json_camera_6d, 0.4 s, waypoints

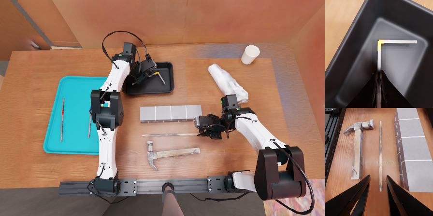R 169 104 849, -61 31 73, 0 -92 39, 34. L -86 -166 1001, 41 12 90, 48 81 -33, 7. Camera 913, -1 -35 -94
{"right": {"position": [0.169, 0.104, 0.849], "rotation": [-0.791, -0.244, -0.561, 0.004, -0.919, 0.394], "gripper": 0.034}, "left": {"position": [-0.086, -0.166, 1.001], "rotation": [0.772, -0.571, -0.279, 0.483, 0.812, -0.327], "gripper": 0.007}}

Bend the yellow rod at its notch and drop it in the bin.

{"right": {"position": [0.164, 0.105, 0.857], "rotation": [-0.758, -0.227, -0.612, -0.027, -0.926, 0.376], "gripper": 0.035}, "left": {"position": [-0.083, -0.167, 1.013], "rotation": [0.765, -0.577, -0.286, 0.485, 0.809, -0.333], "gripper": 0.000}}
